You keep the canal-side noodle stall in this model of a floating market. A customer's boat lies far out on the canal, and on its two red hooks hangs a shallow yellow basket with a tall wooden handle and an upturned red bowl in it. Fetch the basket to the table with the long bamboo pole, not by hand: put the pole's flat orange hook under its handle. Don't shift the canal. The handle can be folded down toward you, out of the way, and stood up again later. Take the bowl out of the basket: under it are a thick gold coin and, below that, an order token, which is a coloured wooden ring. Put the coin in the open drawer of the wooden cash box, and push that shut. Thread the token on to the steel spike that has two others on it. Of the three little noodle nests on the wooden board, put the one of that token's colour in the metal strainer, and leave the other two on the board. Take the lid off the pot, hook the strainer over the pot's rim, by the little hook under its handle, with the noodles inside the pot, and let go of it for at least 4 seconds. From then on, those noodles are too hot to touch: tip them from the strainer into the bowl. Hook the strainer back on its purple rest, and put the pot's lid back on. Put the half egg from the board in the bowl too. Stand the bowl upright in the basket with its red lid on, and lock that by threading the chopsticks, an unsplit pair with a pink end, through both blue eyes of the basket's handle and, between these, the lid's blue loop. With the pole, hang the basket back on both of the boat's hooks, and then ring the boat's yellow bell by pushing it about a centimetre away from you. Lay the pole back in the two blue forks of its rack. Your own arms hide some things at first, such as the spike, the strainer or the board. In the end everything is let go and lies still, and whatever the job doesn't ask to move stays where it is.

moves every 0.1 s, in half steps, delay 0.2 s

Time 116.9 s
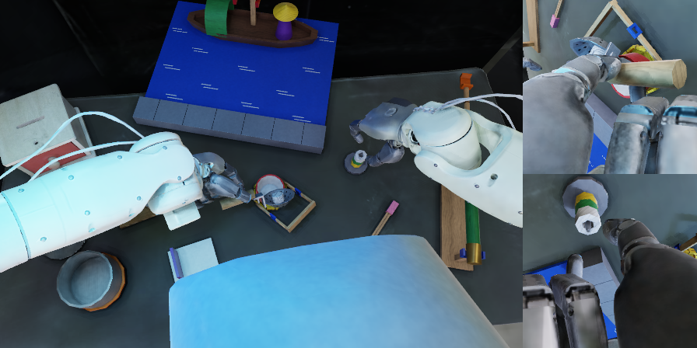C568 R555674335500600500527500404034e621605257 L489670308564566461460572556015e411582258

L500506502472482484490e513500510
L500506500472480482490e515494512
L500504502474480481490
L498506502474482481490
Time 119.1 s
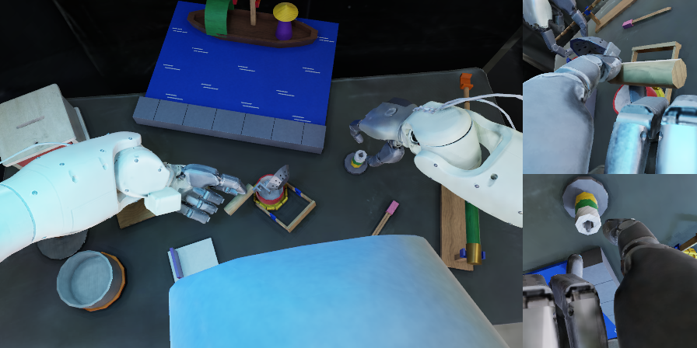C568 R555674335500600500527500404034e621605257 L489668307596505474492599491015e414584260

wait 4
L502498498500500498490e498502500
L509494495505504493490e495510495
L517490492512508487490e489522491
L522486489516508482490e482532484
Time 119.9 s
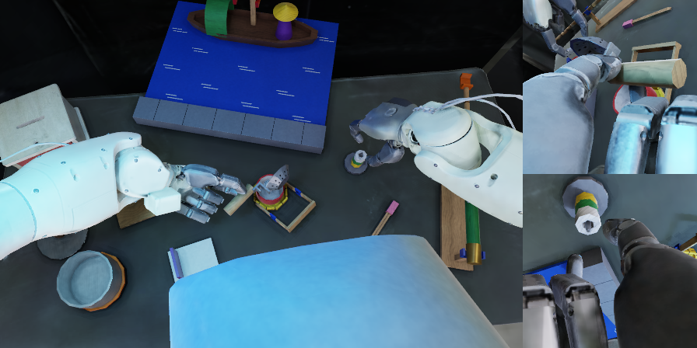C568 R555674335500600500527500404034e621605257 L490667307596504473494600493015e413585260

L520480486521510476490e479538477
L514474486526512473490e475544473
L506470485528510473490e472546464
L496468483532508474490e471544458
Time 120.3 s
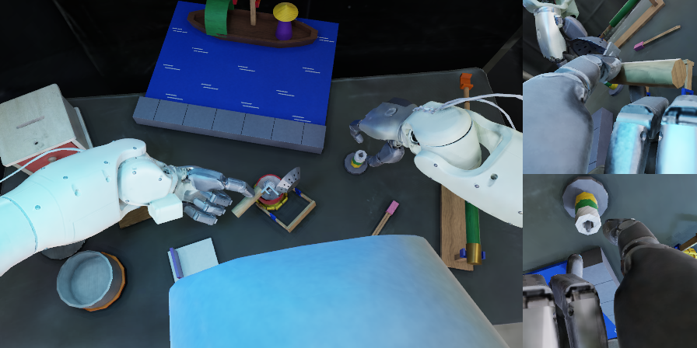C568 R555674335500600500527500404034e621605257 L495662305593492464513598512015e409593255

L484466482533508476490e470542454
L470468482533508478490e470540450
L458472481535508482490e473536446
L450478478532508488490e475528446
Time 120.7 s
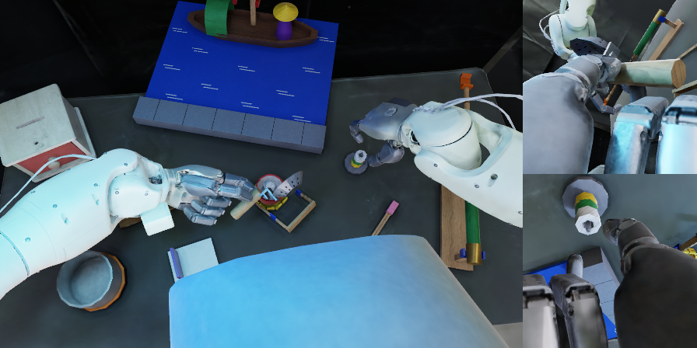C568 R555674335500600500527500404034e621605257 L491654302588487454531588535015e403602245

L444484477529506492490e477522447
L443490475527506495490e478516449
L443494475522506501490e482510453
L448496477518506502490e485504460
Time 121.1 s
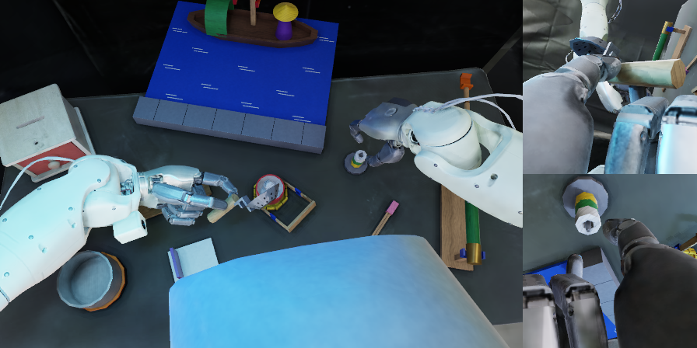C568 R555674335500600500527500404034e621605257 L481651297585492448538578550015e399606236

L456498478514504504490e488502468
L468500484510504503490e491500475
L481500490e496500487
L494500497e499500496
